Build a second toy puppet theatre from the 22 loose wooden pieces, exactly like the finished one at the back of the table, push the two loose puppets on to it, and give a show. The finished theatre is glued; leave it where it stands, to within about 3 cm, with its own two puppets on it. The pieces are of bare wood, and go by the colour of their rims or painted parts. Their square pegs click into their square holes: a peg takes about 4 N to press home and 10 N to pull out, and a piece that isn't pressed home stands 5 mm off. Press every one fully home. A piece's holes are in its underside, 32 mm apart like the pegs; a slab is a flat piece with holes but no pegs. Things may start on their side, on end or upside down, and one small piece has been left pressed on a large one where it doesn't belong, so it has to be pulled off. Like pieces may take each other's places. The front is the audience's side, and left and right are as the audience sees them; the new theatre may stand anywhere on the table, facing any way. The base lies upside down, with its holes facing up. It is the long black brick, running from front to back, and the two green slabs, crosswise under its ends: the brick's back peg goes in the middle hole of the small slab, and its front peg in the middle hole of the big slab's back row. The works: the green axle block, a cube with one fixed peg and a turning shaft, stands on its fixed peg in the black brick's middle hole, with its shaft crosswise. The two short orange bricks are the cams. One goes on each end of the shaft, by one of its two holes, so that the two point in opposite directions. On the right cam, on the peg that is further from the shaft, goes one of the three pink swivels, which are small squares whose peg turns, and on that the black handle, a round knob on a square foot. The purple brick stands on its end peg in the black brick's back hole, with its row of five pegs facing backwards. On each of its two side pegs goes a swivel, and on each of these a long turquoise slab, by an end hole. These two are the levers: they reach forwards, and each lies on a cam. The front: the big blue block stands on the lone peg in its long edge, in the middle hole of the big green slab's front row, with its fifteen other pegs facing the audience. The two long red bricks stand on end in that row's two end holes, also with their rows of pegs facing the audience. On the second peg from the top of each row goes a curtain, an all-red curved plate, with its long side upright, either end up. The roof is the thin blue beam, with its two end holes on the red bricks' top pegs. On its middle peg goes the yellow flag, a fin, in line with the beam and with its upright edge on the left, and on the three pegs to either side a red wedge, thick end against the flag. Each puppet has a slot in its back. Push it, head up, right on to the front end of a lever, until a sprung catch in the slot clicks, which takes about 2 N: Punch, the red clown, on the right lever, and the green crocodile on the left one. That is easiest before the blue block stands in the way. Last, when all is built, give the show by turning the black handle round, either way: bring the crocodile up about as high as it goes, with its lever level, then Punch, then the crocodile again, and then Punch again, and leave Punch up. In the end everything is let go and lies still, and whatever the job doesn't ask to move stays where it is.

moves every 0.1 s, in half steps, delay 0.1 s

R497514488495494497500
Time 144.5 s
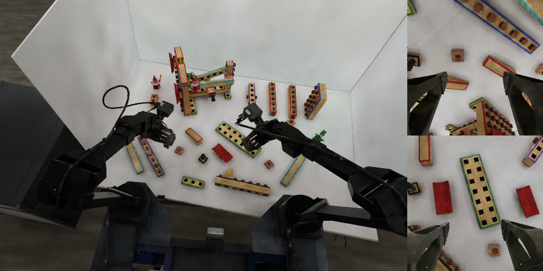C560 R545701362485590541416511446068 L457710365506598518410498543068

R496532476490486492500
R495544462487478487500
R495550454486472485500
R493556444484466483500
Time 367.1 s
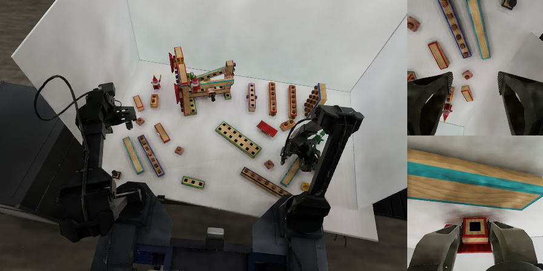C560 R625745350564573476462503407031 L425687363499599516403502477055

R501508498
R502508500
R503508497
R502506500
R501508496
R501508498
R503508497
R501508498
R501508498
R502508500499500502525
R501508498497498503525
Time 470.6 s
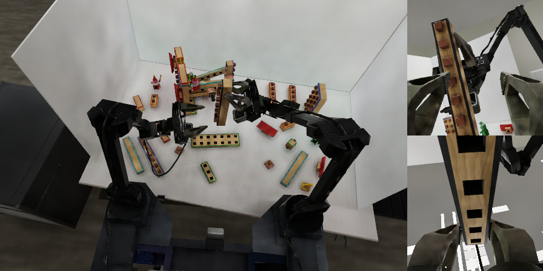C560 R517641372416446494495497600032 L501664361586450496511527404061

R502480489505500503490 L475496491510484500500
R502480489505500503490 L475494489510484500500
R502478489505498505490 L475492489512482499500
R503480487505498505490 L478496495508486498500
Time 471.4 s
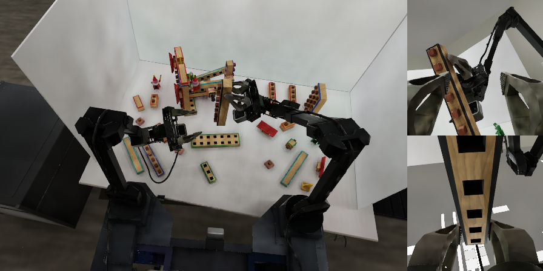C560 R517641372416446494495497600032 L496660353586449497522542412061

R502480489505498505490 L477496489512482499500
R502480489505498503490 L483500498506486499500
R504480489505498503490 L485502495506488499500
R502478489505500505490 L486502493510486500500
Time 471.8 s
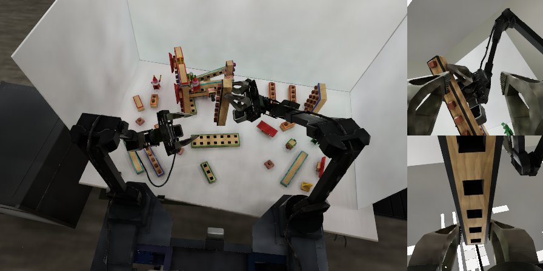C560 R517642372416446494495497600032 L493658349586448498527548417061

R502480491505500505490 L483500488512482499500
R502480489505500505490 L480500486512482499500
R504478489505500505490 L483500490510484500500
R504478489505500505490 L488504491513484501500
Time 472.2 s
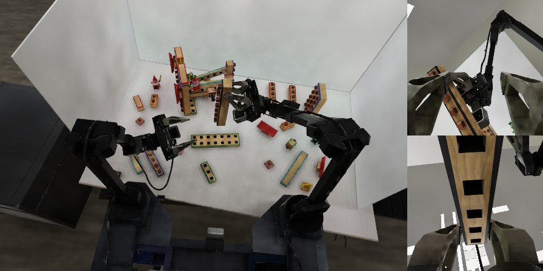C560 R517641372416446494495497600032 L491657344586448497532556424061

R502482489 L489504486515484501500
R504478489505498505490 L487504487516482500500
R504480489505500505490 L488504491515484501500
R502480489505500505490 L491510490521484503500
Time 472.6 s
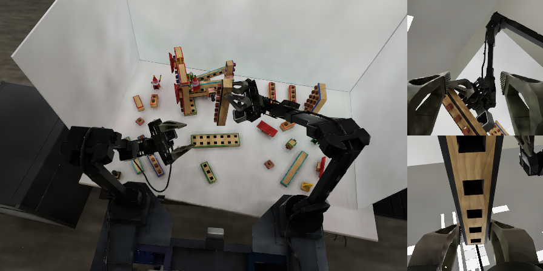C560 R517641372416446494495497600032 L490656339586449496536565433061

R502480489505498505490 L495516489530482505500
R502480489505500505490 L497516497521486503500
R501480487505498505490 L503522505524490505500
R502478489505498505490 L509528510530494507500
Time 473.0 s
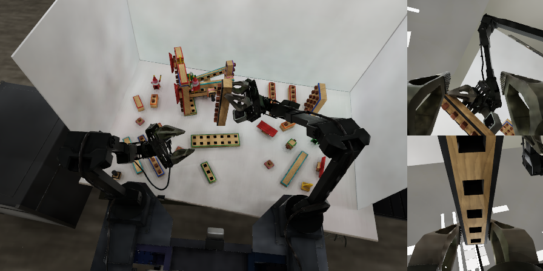C560 R517641372416446494495497600032 L489657335587451492538577448061

R502478489505500505490 L512534518533496509500
R502480489505500503490 L516538523533498509500
R502480491505500505490 L514532524526500506500
R504478489505500505490 L514532524524502507500
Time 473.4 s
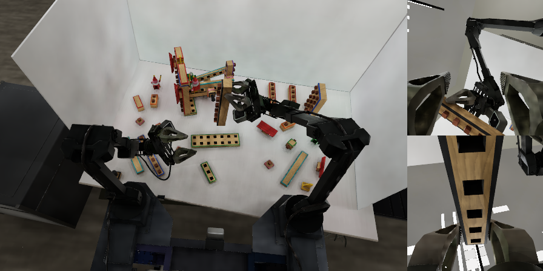C560 R517641372416446494495497600032 L491662335589458482535587466061

R501478487505498505490 L512534526526502506500
R504478489505498505490 L512536526526502506500
R502480489505498505490 L512536526526502504500
R502478489505498505490 L512536524525502502500
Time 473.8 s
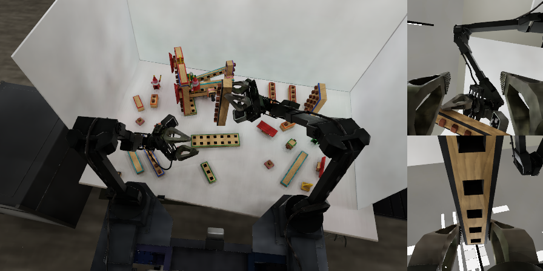C560 R517641372416446494495497600032 L493666336589465472531593481061

R502480489505500505490 L510534524523502503500
R502480489505500503490 L509530522519500502500
R502480489505498503490 L509528522515500503500
R502480489505498505490 L509526521515500501500
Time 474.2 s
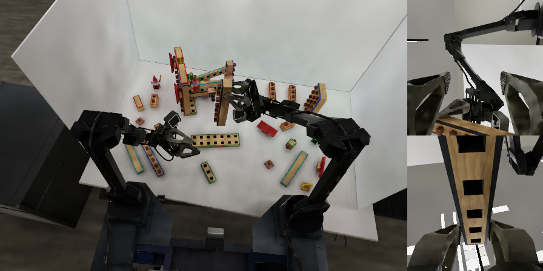C560 R517641372416446494495497600032 L495671337588471464529595494061

R503478487505498505490 L507526521515500501500
R501478487505498505490 L507526521513500501500
R502478489505500505490 L507524521511498502500
R504480489505500505490 L507522521510498500500
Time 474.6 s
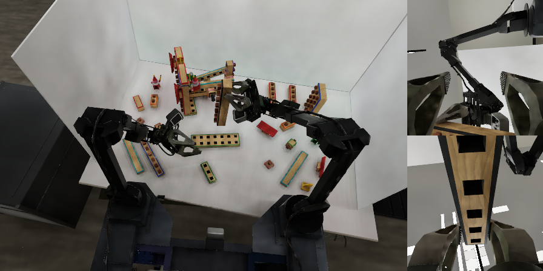C560 R517642372416446494495497600032 L495674338587475459528596502061

R502480489505500505490 L506518519508498498500
R502478489505498505490 L505516519508498498500
R501478487505498505490 L504518518508498498500
R502480489505500505490 L506520519508498500500
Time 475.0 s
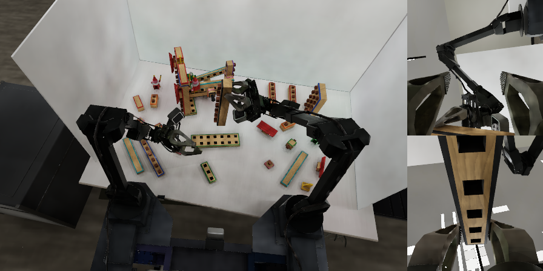C560 R517641372416446494495497600032 L496675339587477455529596507061

R502478489505498505490 L506520517508498500500
R504478489505500505490 L506518519508498500500
R501478487505498505490 L505518519508496498500
R502478489505498505490 L506520517508498498500
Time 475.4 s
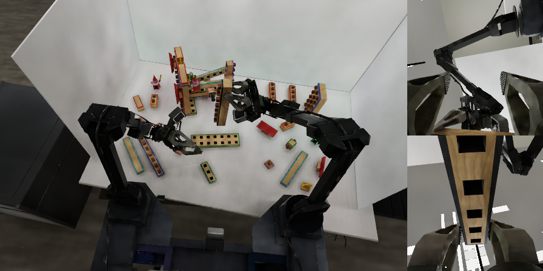C560 R517641372416446494495497600032 L496677339586480453529595511061

R502480489505498505490 L506520517508498498500
R502480491505500505490 L506520519508498500500
R504478491505500505490 L506518519508498500500
R502480489505498505490 L504514518506496499500
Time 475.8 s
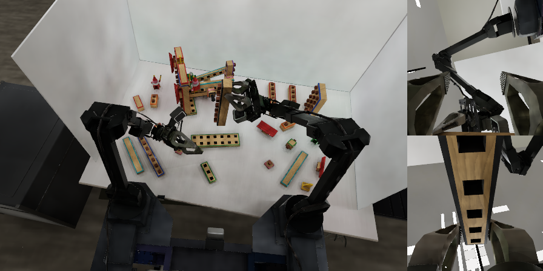C560 R517641372416446494495497600032 L497679340585482450529594516061

R501478487505498505490 L504512518
R502480489505500503490 L504510518
R502480491505500505490 L504510516
R502476489507500504490 L504508516
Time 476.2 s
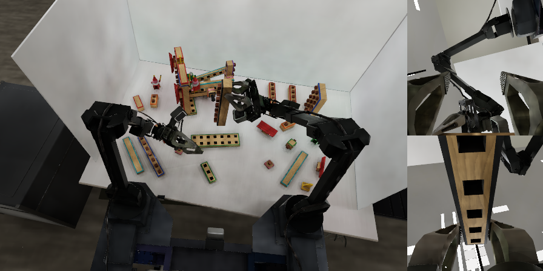C560 R517642372416446494495497600032 L497680340585483450530594518061

R504478489505498505490 L504508516
R502480491505500503490 L503508514
R501478487505498505490 L504508516
R502478489505498505490 L504508516
R504480489505498503490 L504508516
R501480487505498505490 L504508516
R503478487505498505490 L504508516
R502480489505500505490 L504508516
R502480489505500505490 L504508516
R502480489505500505490 L504508516
R504480489505500505490 L504508516
R502482489505500503490 L504508516
R502480489505498503490 L504508516
R502480489505498505490 L504508516
R504478489505500505490 L504508516
R502478489505498505490 L504510516
R504478489505500505490 L503506514
R502478489505500505490 L503506512
R504478489505500505490 L503504512
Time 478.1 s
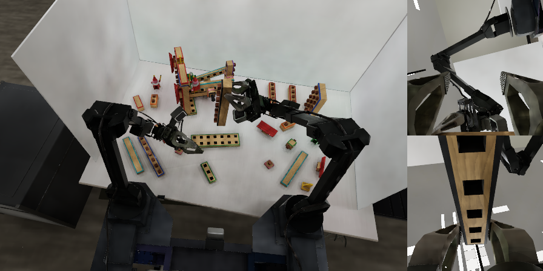C560 R517642372416446494495497600032 L497680340585483450530594518061

R502480489505498505490 L503502512
R502478489505498505490 L503504512
R502480489505498505490 L503516514510500498500
R501480487505498505490 L506528515518504498500
R502478489507500504490 L508536517524506498500
R502478489505498505490 L508530515520504497500
R495488487504498499490 L506530515518506498500
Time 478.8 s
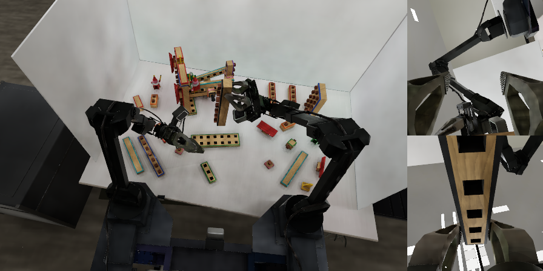C560 R517641372416446494495497600032 L498684341583487446532591526061

R488496482503496495490 L506534517520506497500
R483500479503494493490 L506538517524508496500
R483498479501494494490 L507532513520506497500
R482500477501494494490 L505526513516504496500
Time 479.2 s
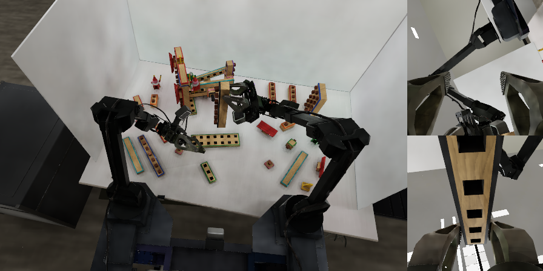C560 R515644371414450494494498600032 L498689343580493440535587536061

R482506475500492492490 L505524513516504496500
R479508472500492490490 L506526515516504496500
R480508474498492490490 L505526513516504496500
R480508474498492490490 L505526513516504496500
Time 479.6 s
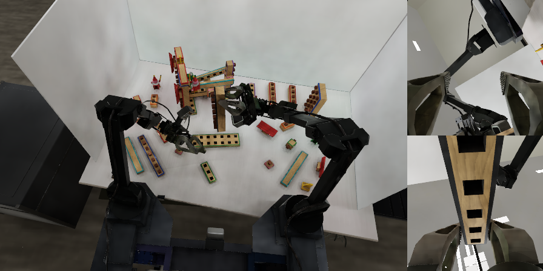C560 R511648370411456492491501600032 L499693343577498436538582543061

R481504474500494492490 L505522513512504497500
R482506475500494492490 L505522513512504497500
R484506475502494491490 L505524511514504497500
R483504473502492489490 L505524511514504497500
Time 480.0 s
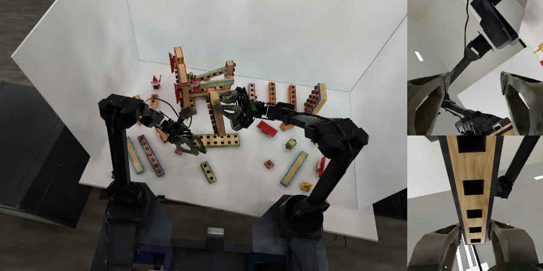C560 R508652368408463490488504599032 L499696344574502433541578547061

R481508472500492490490 L503526514514504497500
R481506472502492489490 L505524513513504495500
R481504472502492491490 L505524511513504495500
R483506473502492491490 L505524511514506497500
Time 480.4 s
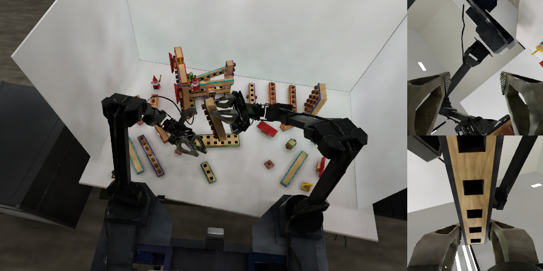C560 R505657365405471488485507599032 L499699345571506430545573552061

R485506473502492489490 L506526515514506497500
R485510473502494489490 L505524513513504495500
R485508473502494489490 L505526513513504495500
R485508471502492489490 L505526513513504495500
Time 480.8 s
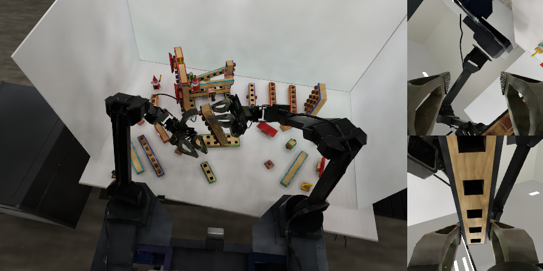C560 R503662363403479485483509598032 L500703346568510428549568555061

R485506473502492489490 L505524511513506495500
R485506471502494491490 L503524514514506497500
R487508472504494491490 L503524514513506495500
R489510472504494489490 L505526513513506495500
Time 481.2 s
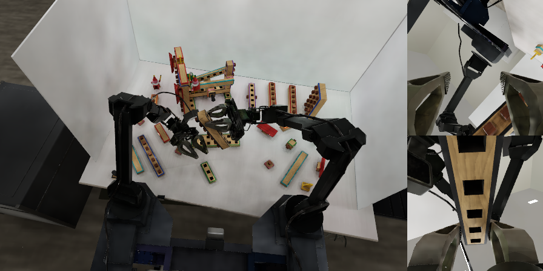C560 R500667361402487482481512597032 L500706347565514425553562558061

R489510472504492489490 L505524513513506495500
R487508472504492489490 L505526511513506495500
R488506474504494489490 L505524513513504495500
R490508474504494489490 L503524514513504495500
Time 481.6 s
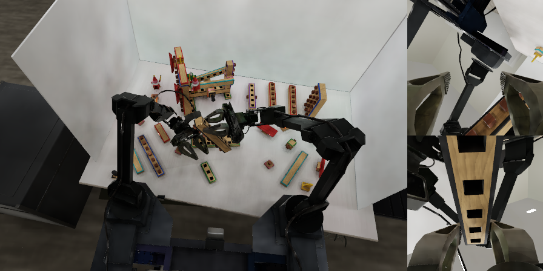C560 R498672358402496479479514597032 L500710348561518423558556560061

R494508473504494491490 L503524514513506495500
R494510473504494489490 L503524514513506493500
R491510471504492489490 L503526514513506493500
R491512471504492489490 L506526515513506495500
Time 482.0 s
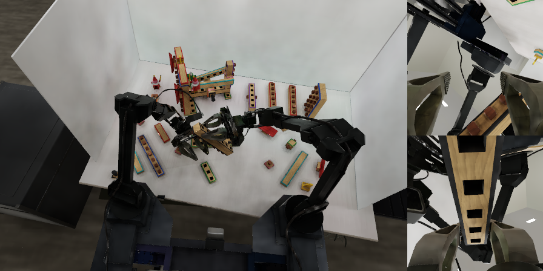C560 R497677355403505476477515596032 L500714349558522422563549561061

R494506475504494491490 L506524515511506495500
R496510476504496489490 L505524511511506495500
R496512472504494489490 L503524514513506493500
R496512474506494488490 L505526513513508493500
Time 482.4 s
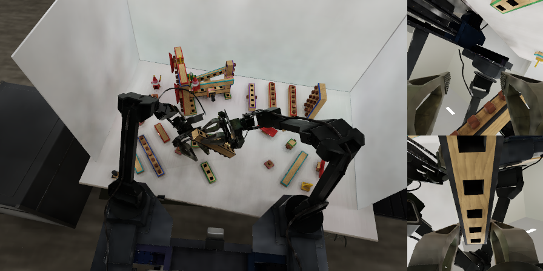C560 R496682353404514474476516596032 L500717350555526420567543560061

R496510472506494488490 L506526515513508493500
R496512472506494488490 L505526513513508495500
R496508476504494491490 L505522513511504495500
R497510478506494490490 L503524514511506493500
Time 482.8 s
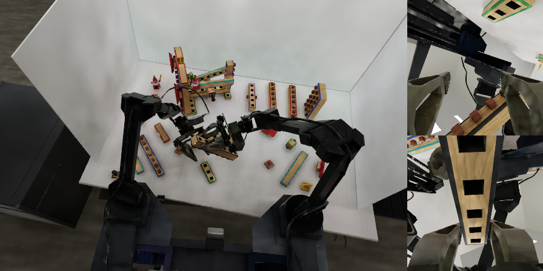C560 R496687350407523472475517595032 L500721351551531419572536559061

R501512477506494488490 L503526514511506493500
R500516475507494486490 L503526514511508493500
R500516473507494486490 L505526513513508495500
R500514475506494488490 L503528514513508495500
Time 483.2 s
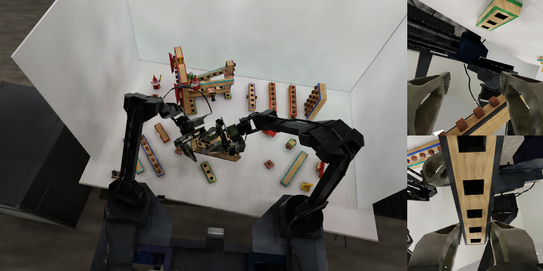C560 R496692348410532470474517595032 L500725352547534419577530557061

R500506482504494493490 L505522513511506493500
R502510481506494490490 L505522513509506494500
R504514481507494488490 L503522514509506494500
R503516477507494488490 L503524514511508493500
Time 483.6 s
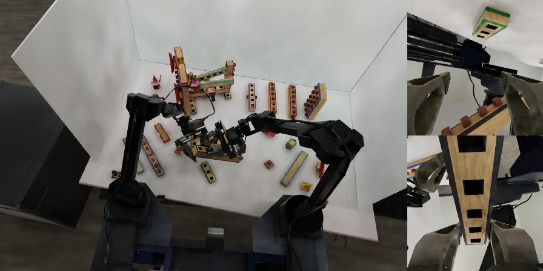C560 R497697346414540469473516595032 L500728353544538418581523554061

R503516479507494488490 L505524513511508493500
R503516479509494488490 L505522513511508493500
R502506483506496492490 L505518511507504496500
R505506485508496492490 L505518511507502496500
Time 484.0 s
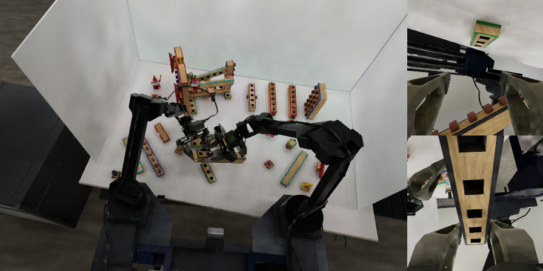C560 R498702344419549468472515595032 L500731354540541418585517550061

R507510484510494489490 L505520511509504496500
R507514484511494487490 L505522511509506494500
R507516484511494487490 L505522513511508493500
R507514484509494488490 L505520511509506494500
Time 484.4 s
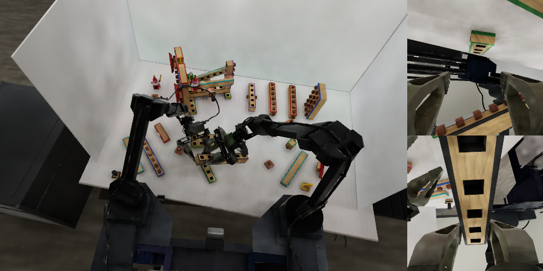C560 R500707343424557469471513595032 L500734355537544419587513547061

R509512488511494487490 L505518513509506496500
R511516487513494487490 L505518513507504496500
R512516489515492486490 L505518513509506494500
R510518489515492486490 L503520512507506494500
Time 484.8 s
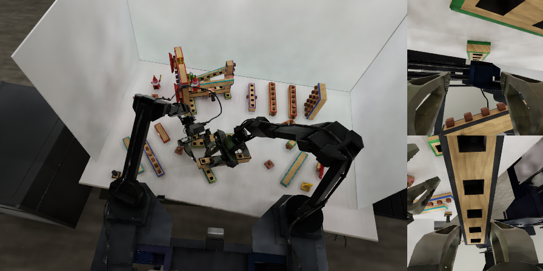C560 R502712342431566471470510595032 L500737356534548419590508543061

R507508488510494491490 L506514509505504497500
R508508490512494491490 L504510507
R511510495516494488490 L504504507
R513514495519492485490 L506504507
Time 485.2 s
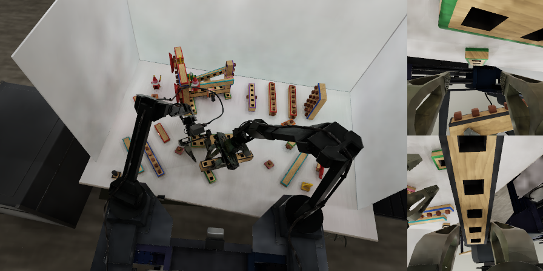C560 R504716341437573473467506594032 L500739357532549419591506540061

R511512495518492488490 L505504505
R512512497518492488490 L504502507
R511512502520492487490 L503502505
R511512502522490489490 L505504505
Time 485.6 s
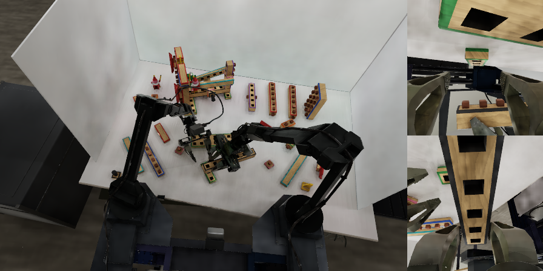C560 R506721342446581479464500593032 L500739357532549419591506540061

R508504500519492492490 L504504507
R509504502519492492490 L505502505
R507504503519492492490 L503504503
R505504505519492494490 L505502503
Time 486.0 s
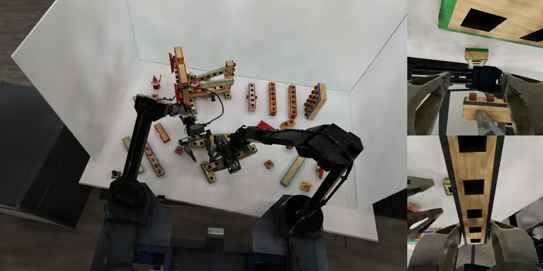C560 R508724343453587485460493591032 L500739357532549419591506540061

R505502505517492494490 L505502503
R504502501515492494490 L503504505
R501500498510496498490 L503502505
R499502496506496499490 L504502507
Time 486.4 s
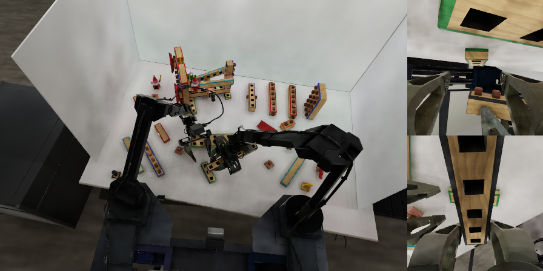C560 R509726345457590492457488589032 L500739357532549419591506540061

R497502497 L506504507
R499504494 L505502505
R500508492 L503504505
R500508490 L503502505
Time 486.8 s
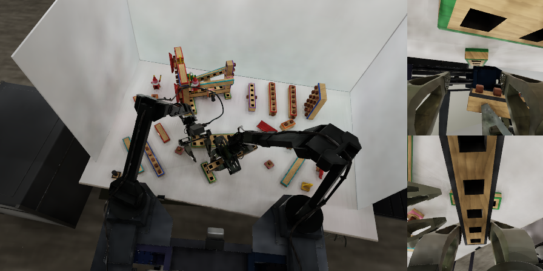C560 R510728345457590493457486589032 L500739357532549419591506540061

R499506494 L505502505
R500508492502498500490 L505502505
R500508492 L503504503
R500508492 L503504505
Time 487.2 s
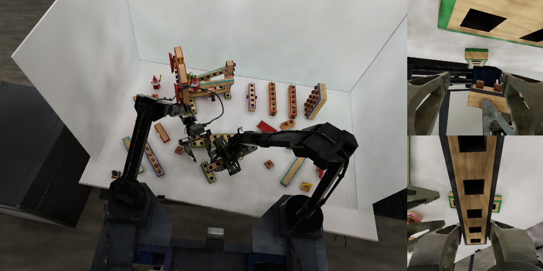C560 R510730345458590493457486589032 L500739357532549419591506540061

R499506494 L504502507
R500506492 L503502505
R501506494502498500490 L503502505
R500502492 L503502503
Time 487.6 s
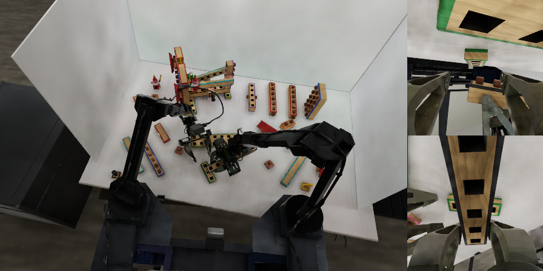C560 R510731345458590494457486589032 L500739357532549419591506540061

R501498494 L503502505
R498494492 L503500503
R500496490
R498496490
R496494493
R498496492
R496494493
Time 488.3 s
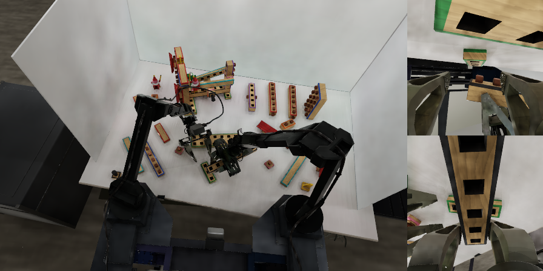C560 R510732345458591494457486589032 L501739357533549419591506541061

R498496492
R498496492
R498494492
R500496492
R498496492
R498496492
R500496492
R498496492
R500496492
R499494494
R498496492
R498496492
R498494492
R499496488
R498494492
R498496490
R498496492
R499494494 L501506494498498500500
R500496490 L501512487
R498494492 L500514484
R498494492 L497514480496498499500
R498496490 L500508484
